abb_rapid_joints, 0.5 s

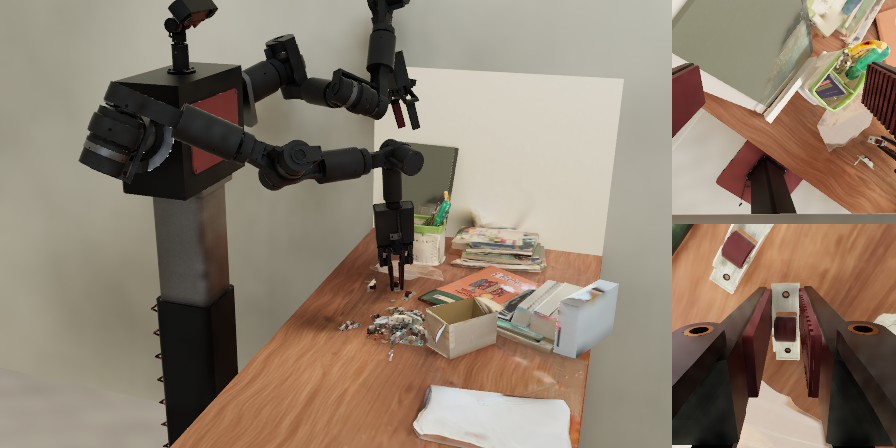R joints -17 104 65 -31 35 83 115, 448 115 26, 3 13 -99, -91 -41 -8, 15. L joints -15 103 -132 -113 108 141 37, 376 463 342, 29 2 -96, 63 -76 17, 86. Camera 938 -1676 860, -32 88 -34, 94 34 0
T_ROB_R: MoveAbsJ [-17.4,103.8,65.2,-30.9,34.8,82.7,115.0], vmax, fine, tool0;
T_ROB_R: g_MoveTo 15.5;
T_ROB_L: MoveAbsJ [-15.3,103.0,-132.2,-113.2,107.7,141.2,37.5], vmax, fine, tool0;
T_ROB_L: g_MoveTo 85.6;

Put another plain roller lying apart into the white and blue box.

T_ROB_R: MoveAbsJ [-16.0,102.6,65.2,-34.6,35.8,86.9,116.7], vmax, fine, tool0;
T_ROB_R: g_MoveTo 9.7;
